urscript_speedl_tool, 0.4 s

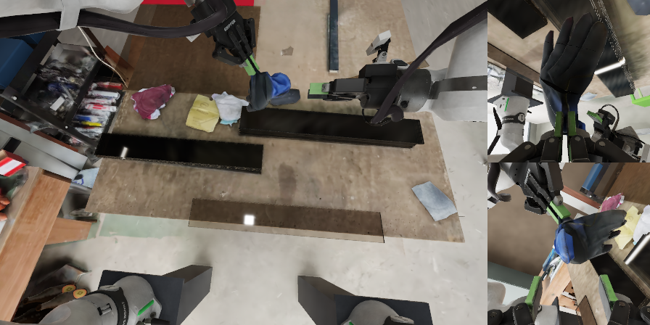R 144 413 334, -98 14 15, 20 86 47, 67. L 3 395 394, 51 77 -39, 60 0 80, 9. Camera 675, -4 93 36, 100 4 0

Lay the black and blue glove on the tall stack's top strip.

speedl(in_tool([0.010, 0.004, 0.038, 0.09, 0.06, -0.01]), a=5) # right
rq_move(67) # right
speedl(in_tool([0.000, 0.000, 0.000, 0.00, 0.00, 0.00]), a=5) # left
rq_move(254) # left
